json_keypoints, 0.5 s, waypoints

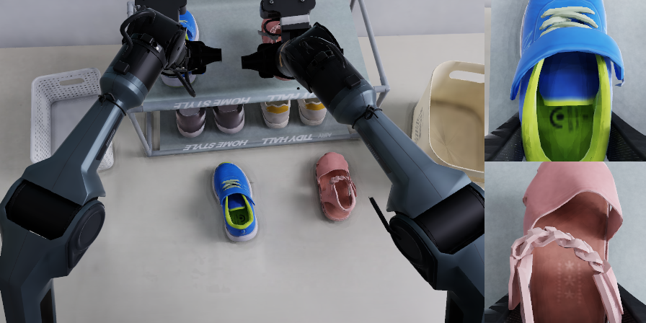R 501 -67 237, 60 5 -80, 9 -100 1, 55. L 508 127 220, 51 3 -86, 4 -100 -1, 56. Camera 9 8 855, 43 0 -90, 0 -100 0
{"right": {"points": [428.4, -72.5, 332.4, 497.3, -29.5, 236.5, 503.9, -104.2, 237.0]}, "left": {"points": [446.7, 123.1, 322.8, 509.5, 89.1, 219.1, 506.1, 165.2, 220.1]}}

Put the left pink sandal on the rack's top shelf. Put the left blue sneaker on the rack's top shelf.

{"right": {"points": [455.3, -73.3, 320.7, 522.3, -48.4, 222.7, 525.8, -84.2, 222.6]}, "left": {"points": [453.1, 121.6, 322.0, 514.8, 107.0, 218.7, 513.5, 142.3, 218.9]}}
